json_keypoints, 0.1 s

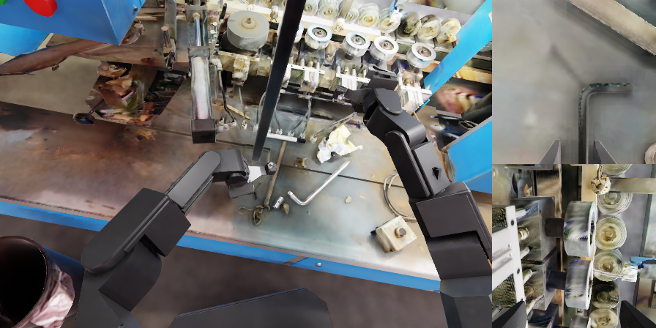R 676 -371 272, 95 -24 -21, 20 -6 98, 57. L 501 -25 31, 0 -25 -97, -100 -3 0, 20. Camera 230 88 766, 42 -16 -89, -18 -98 9
{"right": {"points": [562.1, -341.9, 297.5, 667.9, -368.6, 234.5, 683.5, -373.2, 309.8]}, "left": {"points": [500.5, 4.5, 147.2, 481.2, -25.8, 31.0, 520.8, -24.5, 30.8]}}

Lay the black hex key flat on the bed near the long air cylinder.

{"right": {"points": [562.1, -341.9, 297.5, 667.9, -368.4, 234.2, 683.6, -373.2, 310.0]}, "left": {"points": [500.9, 3.4, 146.0, 481.2, -26.3, 29.8, 520.6, -25.2, 29.5]}}
